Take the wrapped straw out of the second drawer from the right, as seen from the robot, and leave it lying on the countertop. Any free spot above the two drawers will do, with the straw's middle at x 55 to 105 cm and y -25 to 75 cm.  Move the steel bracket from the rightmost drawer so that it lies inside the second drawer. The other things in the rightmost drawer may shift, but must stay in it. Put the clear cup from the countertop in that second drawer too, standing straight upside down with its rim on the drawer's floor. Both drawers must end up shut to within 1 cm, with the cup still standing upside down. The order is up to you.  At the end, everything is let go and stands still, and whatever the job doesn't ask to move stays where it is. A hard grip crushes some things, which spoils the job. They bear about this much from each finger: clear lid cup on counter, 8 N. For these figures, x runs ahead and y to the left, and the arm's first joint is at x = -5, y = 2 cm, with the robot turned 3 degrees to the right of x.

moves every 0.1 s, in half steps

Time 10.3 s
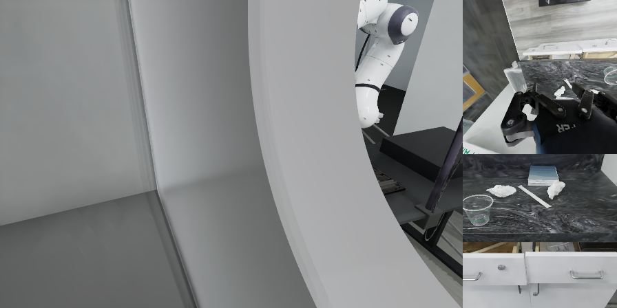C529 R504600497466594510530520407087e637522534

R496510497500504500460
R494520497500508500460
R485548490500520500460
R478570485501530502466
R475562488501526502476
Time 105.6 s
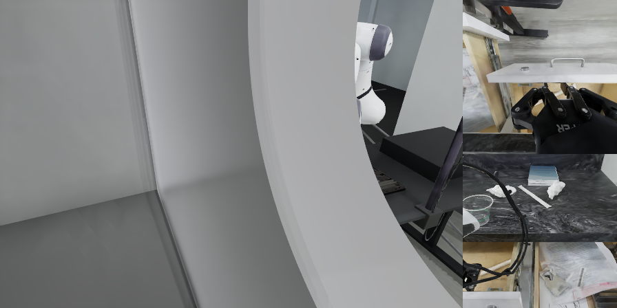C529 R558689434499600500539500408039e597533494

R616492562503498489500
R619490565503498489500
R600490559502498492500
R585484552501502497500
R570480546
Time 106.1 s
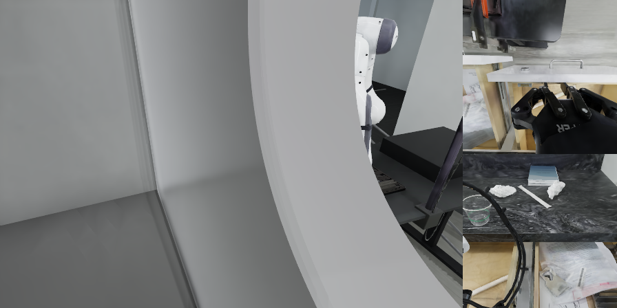C529 R574689441505600502540500408039e601529498

R549460535497514504500
R531442524497522506500
R509426509495534507500
R494418501496542509500
R479428491498550508500
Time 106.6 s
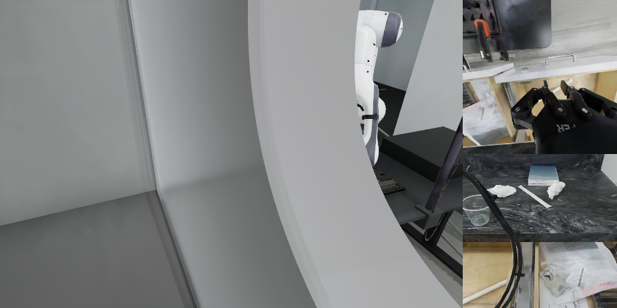C529 R576680440502600500524499403039e607525505

R467440481498554505500
R459456470500556504500
R454466461502556504500
R452472458504556503500
R450478454504556503500
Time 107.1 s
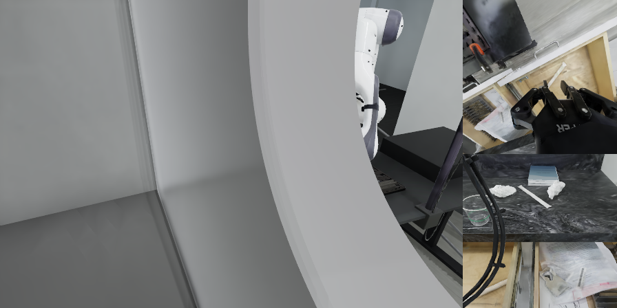C529 R569671433500600498488498401039e609524508

R453484455503554501500
R456490460503548501500
R461496466503540501500
R474502478504528503500
R479504482504524503500
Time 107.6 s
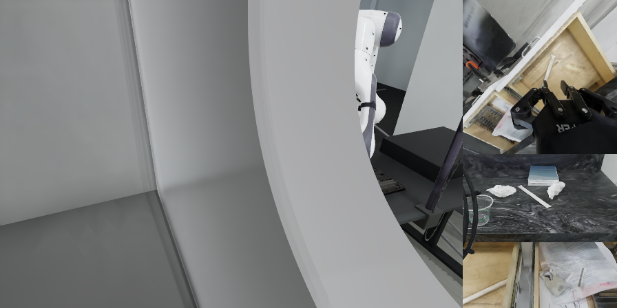C529 R562667426500600498463498407039e607525506

R481504485504520503500
R480502488504520503500
R480500488504518503500
R481500490504516503500
R481502490504516503500
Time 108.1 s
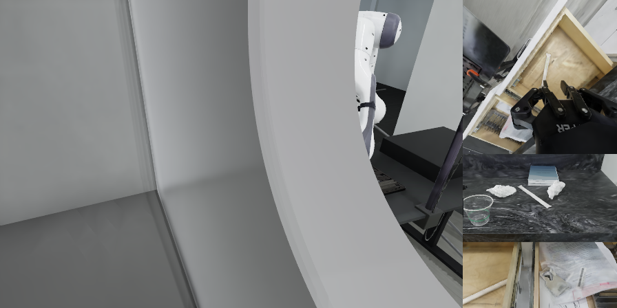C529 R560666423500600498453499412039e606526504

R481502490504516503500
R484504495504512503500
R487506498504506503500
R492508502
R493508504
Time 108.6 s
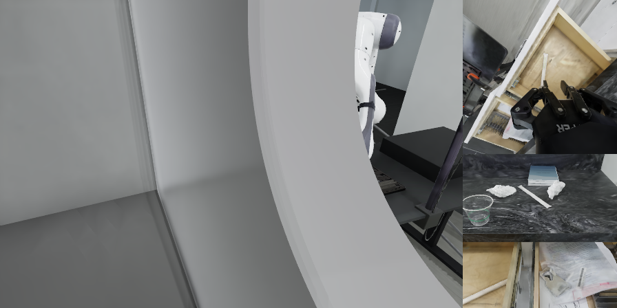C529 R558665421500600499448499414039e605526503

R493508504
R493508504
R493506504
R495504503
hold
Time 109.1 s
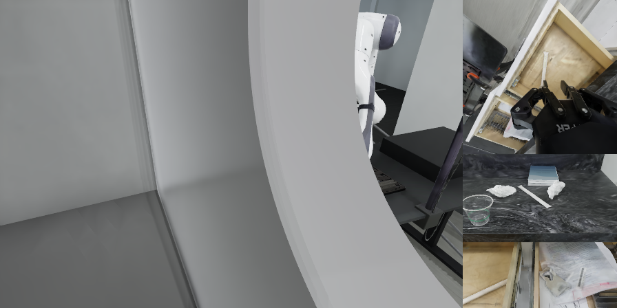C529 R558666422499600500448500415039e605527502

hold
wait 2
R497510504
R497522506499502498500
R490550515499504498500
R485572522499506498500
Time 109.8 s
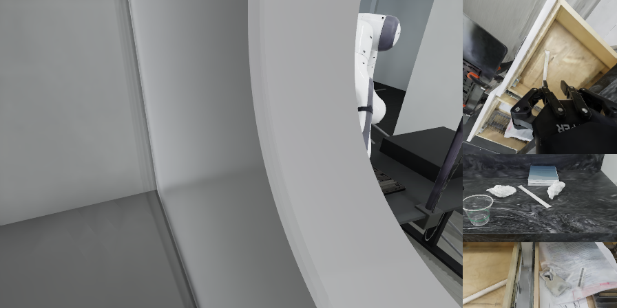C529 R557668423500600501447501415039e604527501

R484568516496506500500
R484578518494506501500
R485582519494508501500
R485588522494508501500
R485594522494508501500
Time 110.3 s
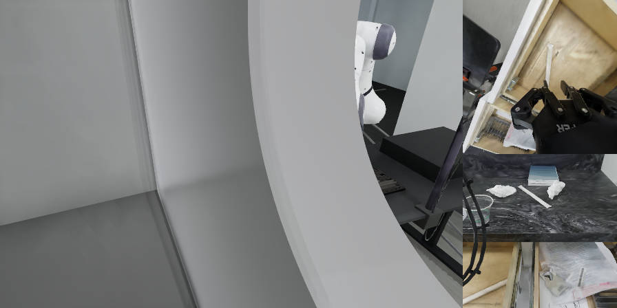C529 R554684428500600503444502417039e598533493

R485598519494508501500
R490588515494508501500
R493580508494506501500
R494568501492506502500
R494556494491504500500
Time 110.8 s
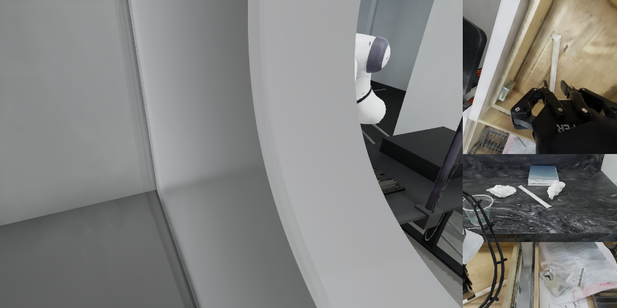C529 R553699431500600503442503419039e592540485

R493546492491504500500
R493538490494502501500
R496530488494502501500
R498526488493502499500
R498522488491502500500
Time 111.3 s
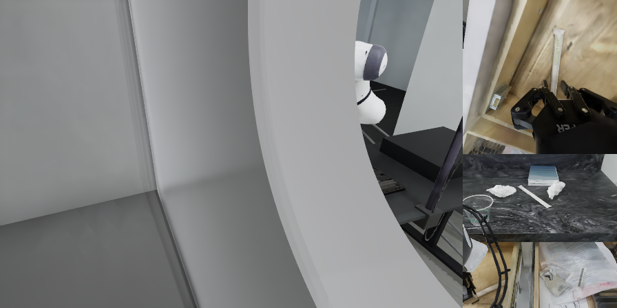C529 R552705432500600504441503419039e590545482

R499522489491502500500
R500520491491502500500
R500520491491500500500
R501514488493500499500
R501508488493500499500
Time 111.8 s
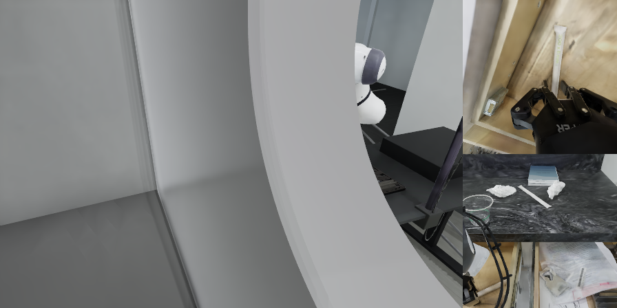C529 R552709432500600503441503419039e588547480

R501504488493500499500
R501502490493500499500
R502502492493500499500
R502502492493500499500
R502500495494500501500
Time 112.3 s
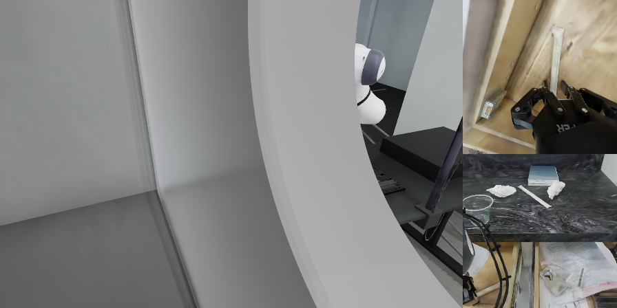C529 R552709430500600502440501420039e588548479

hold
hold
R505500504
R505500504
R505498504
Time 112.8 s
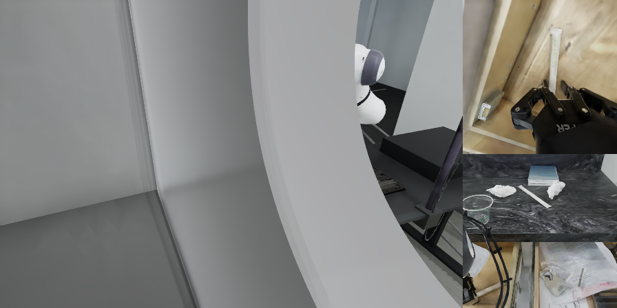C529 R551709430500600500441500420039e588548479

R503500505
R503500505500500500460
R503498505500500500460
R505500504500500500464
R507496508500500500474
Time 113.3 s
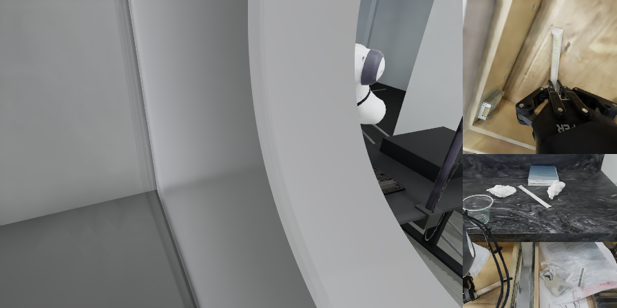C529 R551709430499600500441499420011e588548480

R507496508502500499484
R506496506500500500494
R506496506502500499495
R506496506
R506496506
R506496506
R506496506
R506496506
R506496506
R506496506
R503496505
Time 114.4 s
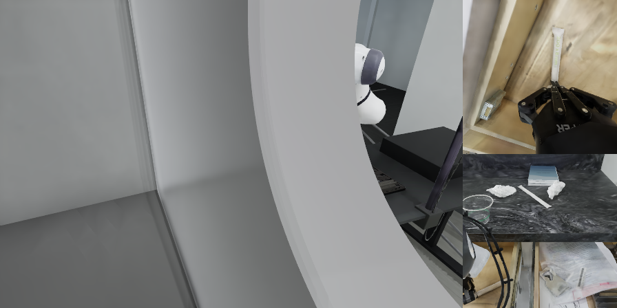C529 R552709430500600500441500419005e588547480

R502490504
R501486502
R497462499
R497438499
R492402502500502500496
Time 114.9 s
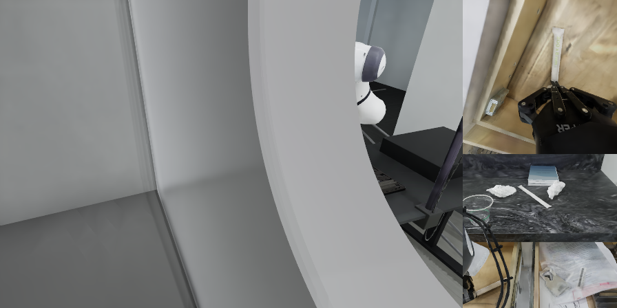C529 R552705431500600500441500419005e589544482

R487372509500504500496
R474352523500508500496
R464344538500512500496
R451348556500518500496
R438358575503522501496
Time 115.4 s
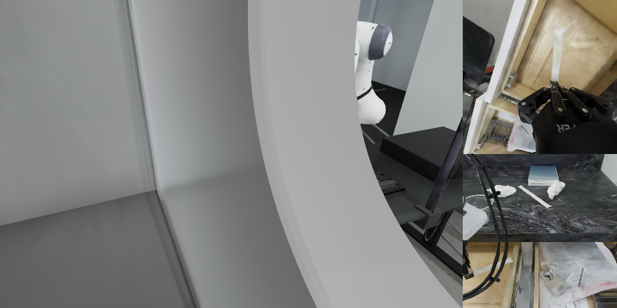C529 R547681434500600499436499423005e597532497

R422374590503526501496
R415386591501526502496
R415414582501522502496
R416436571501520502496
R417452561503516501496
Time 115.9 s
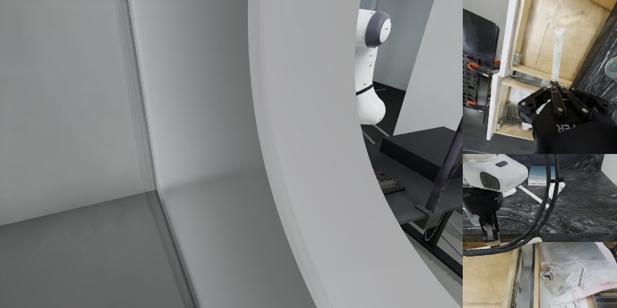C529 R532664449500600498425499434005e601525511

R412470552503516501496
R404478545504514503496
R397484540504514503496
R414490526504510500496
R409496525504512500496
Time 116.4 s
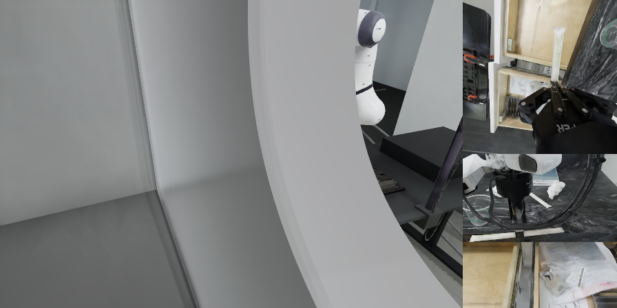C529 R519661458499600499419499441005e599525513

R403502523504512500496
R393502529504514500496
R408504523504512498496
R403504523504512498496
R400504525502512499496
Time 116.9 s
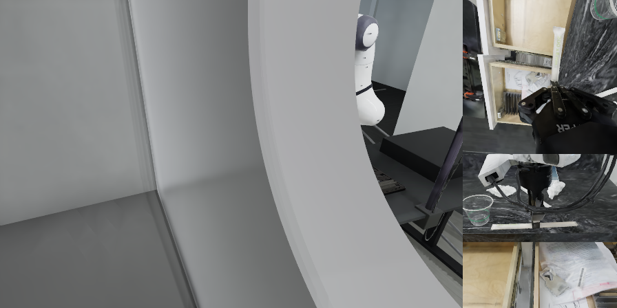C529 R506661464500600499415499448005e594527511

R389502531503514501496
R404502525504512500496
R401508524504512500496
R398512521504512498496
R394516523504512498496
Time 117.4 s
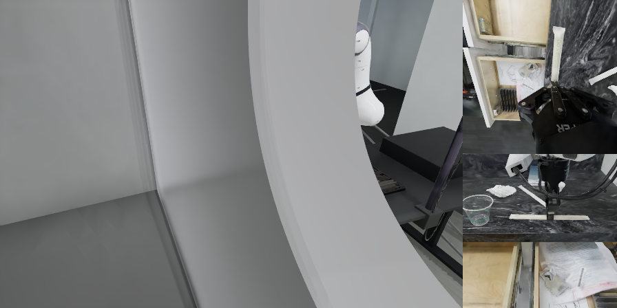C529 R493661470499600499411499455005e587531508

R414514517504508498496
R421520513504506500496
R429524507
R432524505503504501496
R436524507
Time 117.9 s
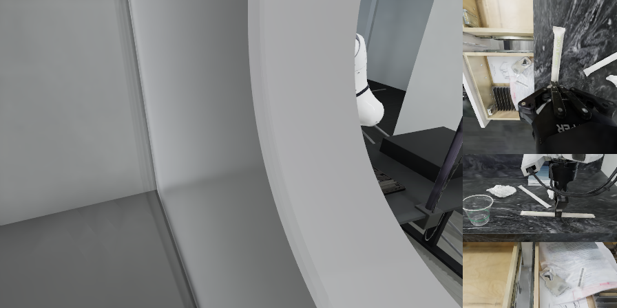C529 R483664473499600499409499459005e580535505

R447518506
R452518503
R459516500502502499496
R461518499
R462518500
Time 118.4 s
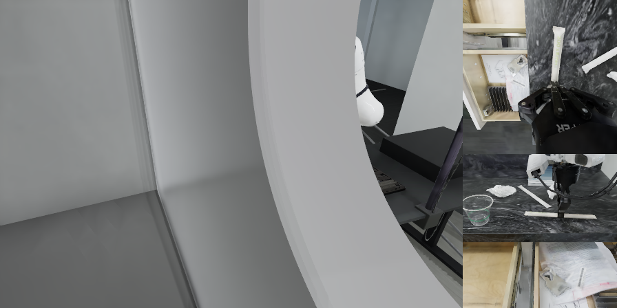C529 R479667474500600499408499460005e577538504

R463518499
R468518499
R471518497
R473514496
R473508496
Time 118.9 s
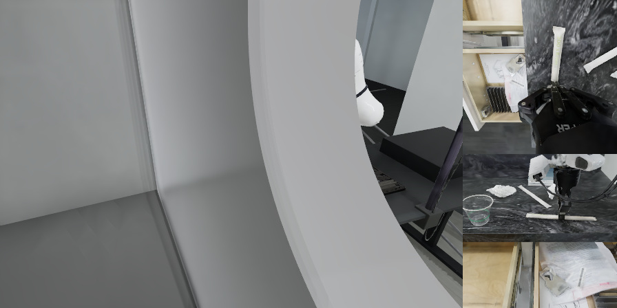C529 R478670474500600499408500460005e575540503

R473506496
R473504496
R478504496
R485504497
R492502498
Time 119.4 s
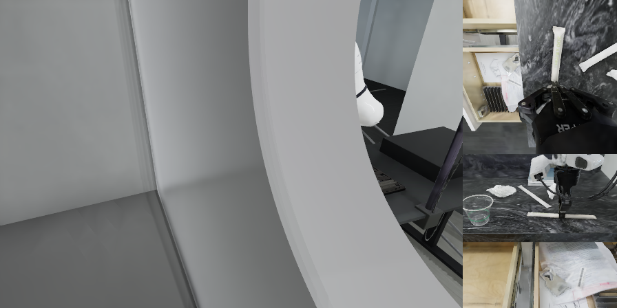C529 R475670474500600500408499460005e574542502

R497500499
hold
R503498501
R505498502
R505500502
R505500502
R505500502
R505500502
R505500502
R505500502
R504498503
R504498503
R503498501
R503498501
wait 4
R503498501501500502540
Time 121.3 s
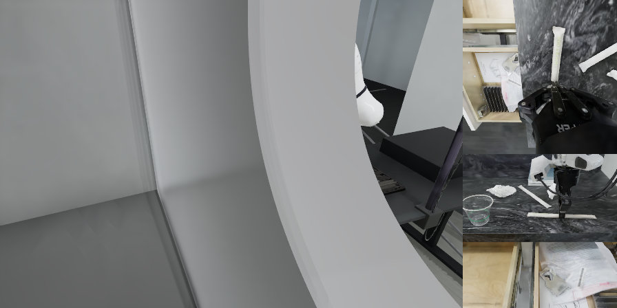C529 R475670474500600500408500460006e573542502

R503498501501500502540
R500498500501500502540
R499498498501500502540
R496498497501500502540
R497500499501500502537
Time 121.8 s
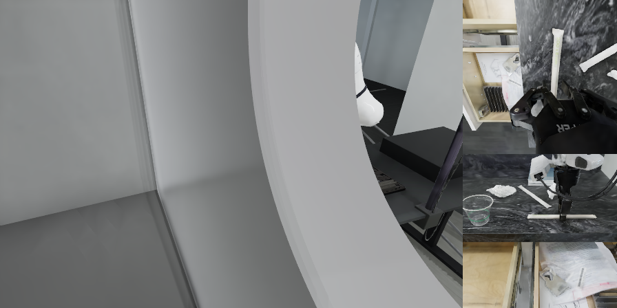C529 R475670474500600500408500460049e573542502

R497500499501500502527
R498500501501500502518
R496500502501502502508
R496500502
R496500502
hold
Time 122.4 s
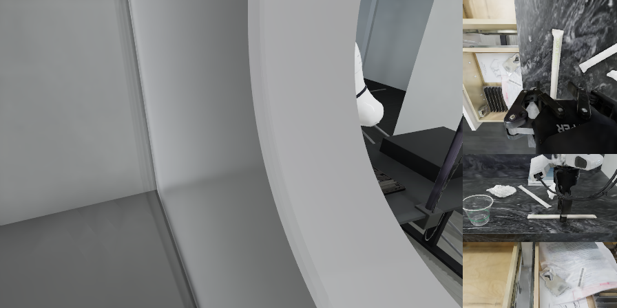C529 R475670474500600500408500460072e574542502

hold
hold
hold
hold
R501492502
